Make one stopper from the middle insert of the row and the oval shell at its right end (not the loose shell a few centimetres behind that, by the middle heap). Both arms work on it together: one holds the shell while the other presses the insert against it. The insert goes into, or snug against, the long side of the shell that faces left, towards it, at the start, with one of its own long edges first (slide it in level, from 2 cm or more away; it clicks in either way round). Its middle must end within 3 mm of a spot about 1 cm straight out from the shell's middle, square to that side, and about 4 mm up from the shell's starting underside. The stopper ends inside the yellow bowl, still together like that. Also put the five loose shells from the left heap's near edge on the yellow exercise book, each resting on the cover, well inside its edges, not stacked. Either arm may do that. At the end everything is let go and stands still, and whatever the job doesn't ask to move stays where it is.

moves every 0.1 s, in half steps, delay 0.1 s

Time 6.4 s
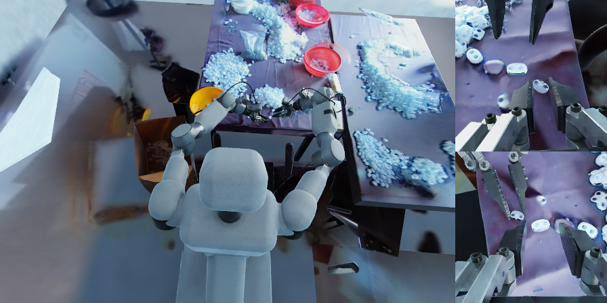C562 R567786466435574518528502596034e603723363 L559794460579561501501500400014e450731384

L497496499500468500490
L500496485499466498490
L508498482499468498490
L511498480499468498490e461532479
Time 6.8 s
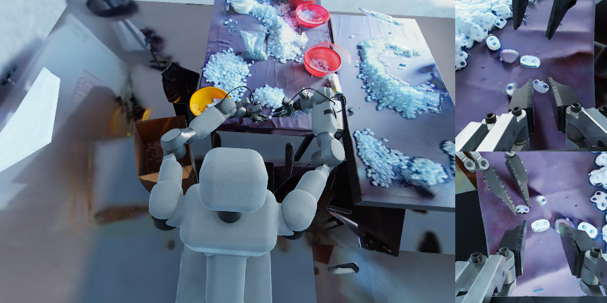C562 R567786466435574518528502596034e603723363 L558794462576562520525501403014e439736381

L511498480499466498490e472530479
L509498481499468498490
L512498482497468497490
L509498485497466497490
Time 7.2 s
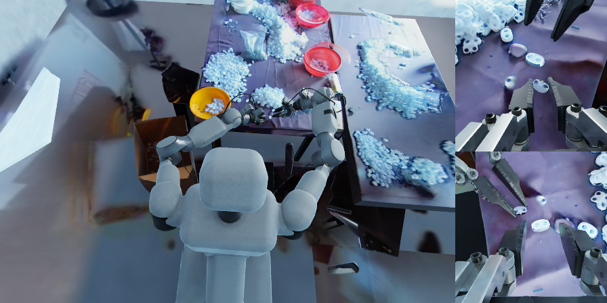C562 R567786466435574518528502596034e603723363 L558794462567562540550501414014e434744376

L510498487498466496490e514526486
L512498487498482496516e506504498
L513498488500498500516
L505498496500500500512
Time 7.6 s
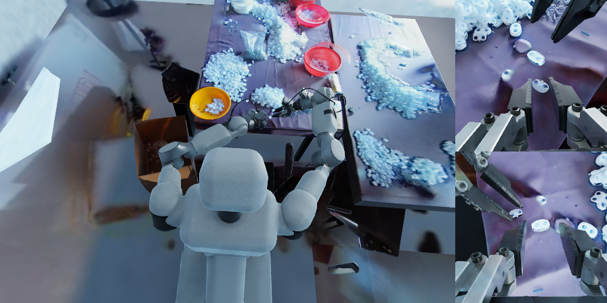C562 R567786466435574518528502596034e603723363 L559794460559561552566500425020e436749373

L507500495
L507500495
L506500498
L504500498
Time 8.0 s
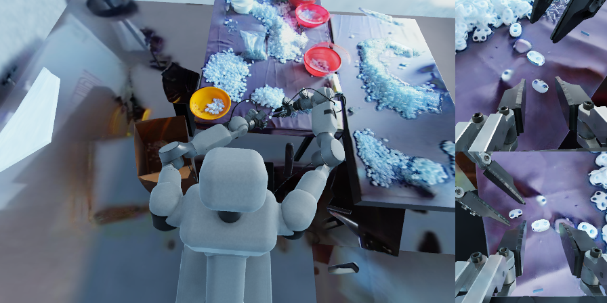C562 R567786466435574518528502596034e603723363 L559794460559561552566501425028e435749373

L502498499499516498500
L500496500499532498500
L481496517502534504500e474422541
L479494522503534503500e484420541
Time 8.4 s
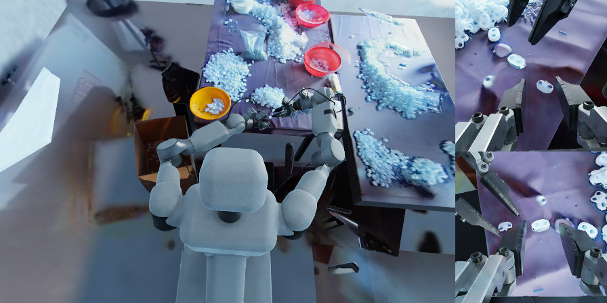C562 R567786466435574518528502596034e603723363 L561794457569561540552498415028e434744376

L481492521504534505500
L482494520503534503500
L489490520503534501500
L489492520503534503500
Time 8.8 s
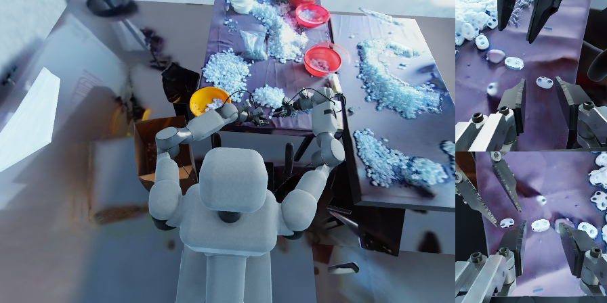C562 R567786466435574518528502596034e603723363 L559793457577561520526498404028e435731382

L489490520505534502500
L487490521503534501500
L488494522503516501500
L489498526
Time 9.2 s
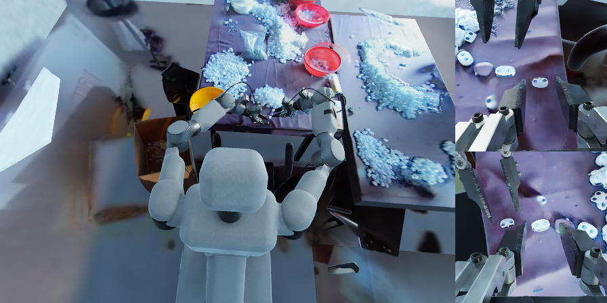C562 R567786466435574518528502596034e603723363 L559792457579561500501499400028e446725386

L494498511
L498496505
L498496505
L499496503
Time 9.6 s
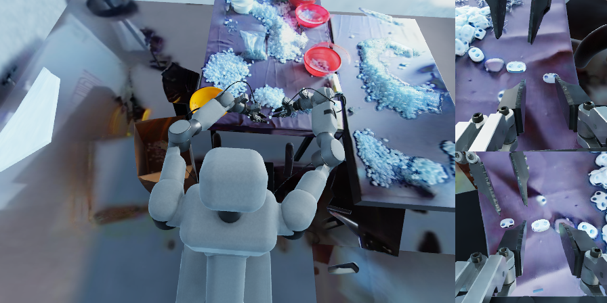C562 R567786466435574518528502596034e603723363 L557792459579561501502500400028e447725386

L499496503
L499496503
L499496503
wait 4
R494522500500496500500 L505500487500506500500
R487542501500492500500 L509498475500510500500
R486542502 L514508481500506500500
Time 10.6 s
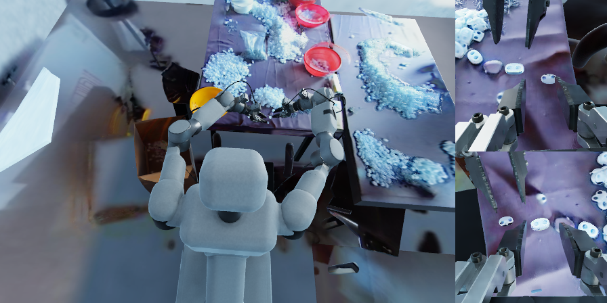C562 R566789466435574517526501597034e601724364 L558792458579561500500500400028e447725386

R492528506 L515520489
R500518504 L510522494
R499512503 L503522497
R497506503 L499514498
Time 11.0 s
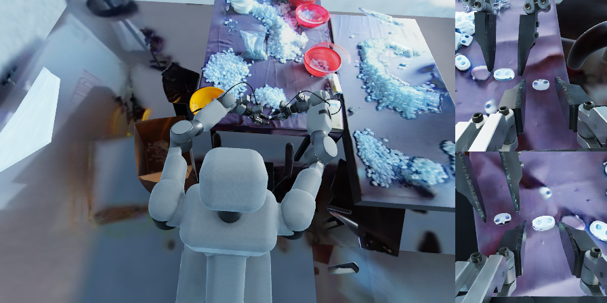C562 R565794466434574515524502597034e596724367 L560793457579561498498501400028e449725386

R497504503 L500510496
R496502502500500500492e506498498 L502508495498500501492
R498504501500500500492e507498497 L500508496498500501492
R502504499499500498484 L500508496498500501484
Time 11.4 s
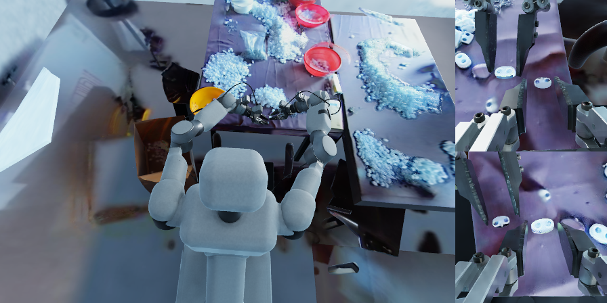C562 R564794466434573515524502597030e596724368 L560794457579561499498501400024e450726386

R502504499500502500484e507504495 L498506496498500501486
R500502500500502500485 L499506498499500503488
R499502498500500500487 L499506498499500503490
R499502498500500500492 L499504498501500502494
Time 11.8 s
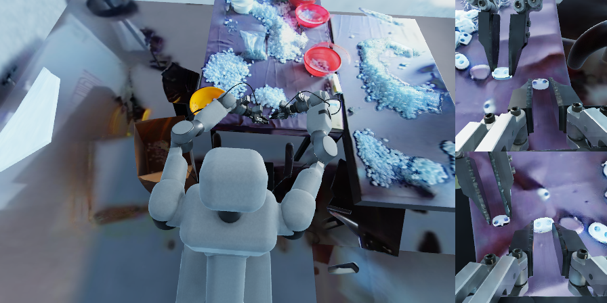C562 R564794467434574516525501597020e596724367 L560794457579561498498500400016e450726386

R500502500500500500492 L497504499500500500494
R500488496500498500492 L495492498498498501494
R498474490500494500490 L493478499498496501490
R493474483500492500490 L486476502500496500490
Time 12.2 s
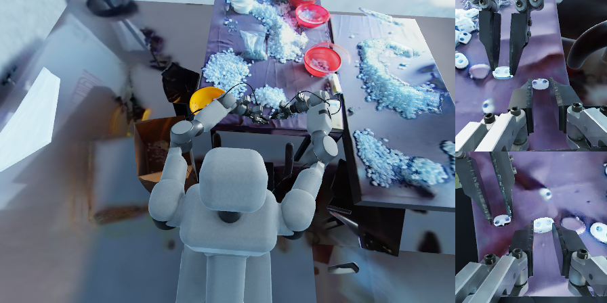C562 R564794466434574515524502597021e597724366 L560794456579562499499499400016e449725386

R491480482502494499490 L485474506502496499490
R490488480 L488474507
R491494489 L497476503503498497490
R490492491501496502490 L497482503
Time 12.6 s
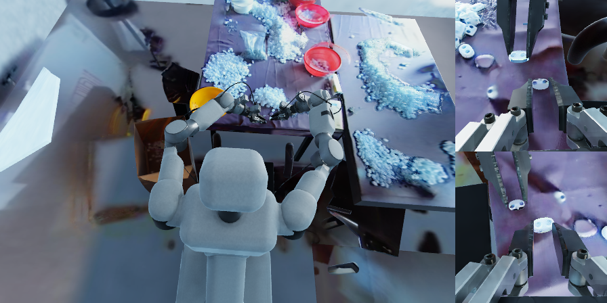C562 R564791462435575513521502598021e602724363 L556792457578563501501500400016e443725386

R490490491e513488495 L496484502500498496490
R491492489501496502490e520486490 L493484505
R498496486 L491488504499496498490
R493492488 L491488504
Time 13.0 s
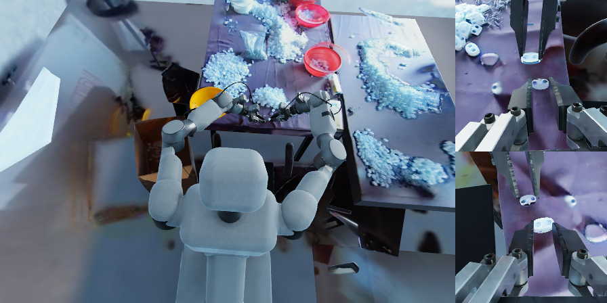C562 R562791459434574511519502598021e605723362 L554791457578562502503500400016e440724386

R494492492503498501490 L496486502
R495496498 L503488501
R496494502 L504488500
R497494503 L504488500
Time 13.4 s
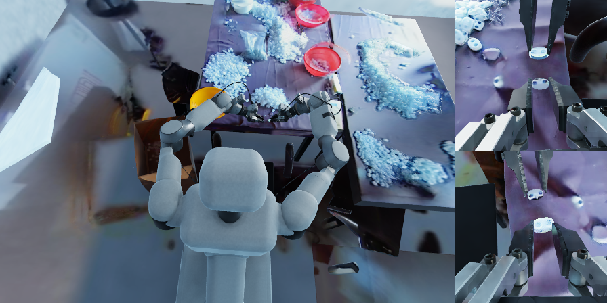C562 R562791458434574511518501598021e607723360 L553791457578563503504500400016e439724386

R497494503 L503488503
R496494502 L503488503
R496494502 L502492504
R499496503 L501494502
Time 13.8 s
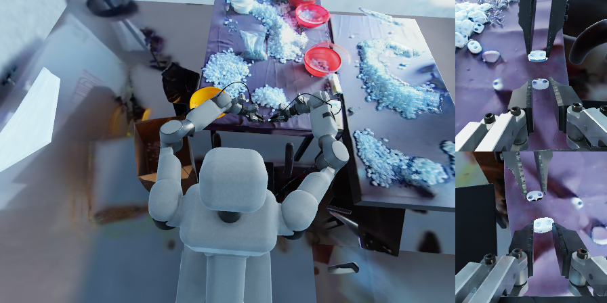C562 R561791458434574511517501598021e607723360 L553791457578562503504499400016e439724386

L501494502
L501496502
hold
hold
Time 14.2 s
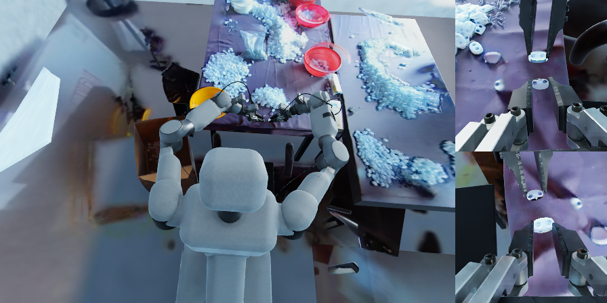C562 R562790458434574511518501598021e607723360 L553790457579562503504499400016e439724386

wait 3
L513500501
L522500502
L526500500
L519500503500498500490
L512502504
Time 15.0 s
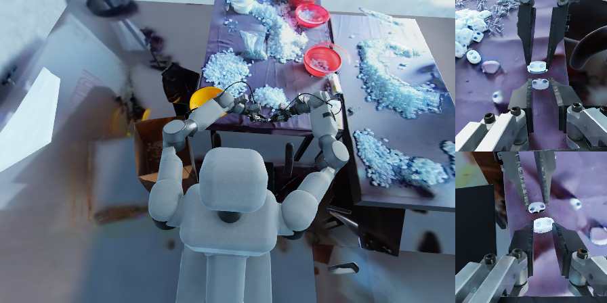C562 R562790458434574511518501598021e607723360 L557790457579562503504500400016e442724386

L509502501
L508502499
L511502500
L513502499
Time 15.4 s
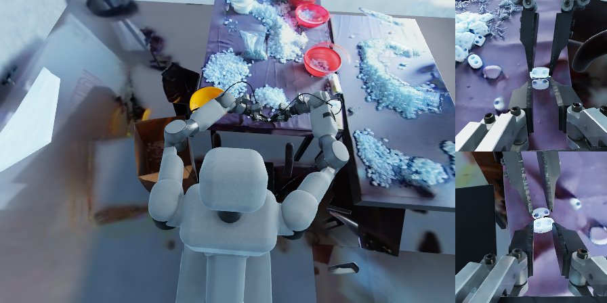C562 R562790458434574511518501598021e607723360 L559790458579562504505500400016e443724386

L513502499
L506502500
L504502498
R497498499
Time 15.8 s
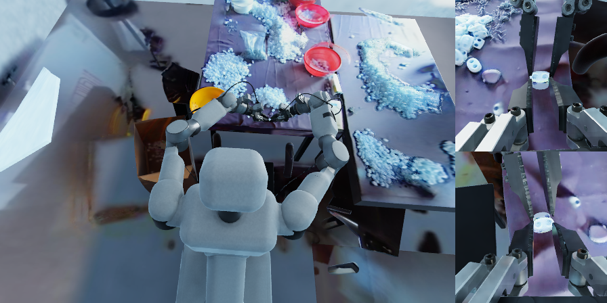C562 R562790458434574511518501598021e607723360 L561790458579562503505500400015e445724386

R497498499
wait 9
R497500499498500501518
R497500499498500501518
R498500501500500500513
R510506503 L496502502
